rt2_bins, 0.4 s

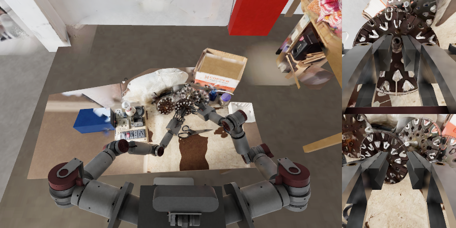R 537 -117 159, 65 36 -66, 55 -83 8, 26. L 541 -60 77, 88 -46 -15, -42 -56 -72, 13. Camera -2 38 1191, 42 0 -91, 0 -100 1

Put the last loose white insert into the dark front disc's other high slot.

0 119 118 120 136 125 146 172 128 128 128 128 128 128 230
